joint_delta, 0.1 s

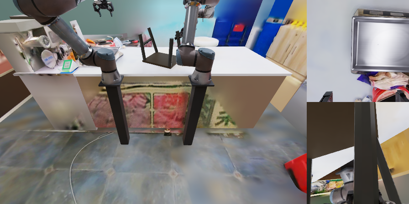R joints 76 -59 80 -45 -64 -154, 456 -204 216, -69 62 -36, -71 -67 22, 33. L joints 73 -125 113 -102 -82 -15, 372 413 411, 44 1 -90, -1 100 0, 88. Camera -962 -5 534, 79 2 -61, 2 -100 -1

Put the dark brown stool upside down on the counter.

R496510503499498490467 L500500500500500500501
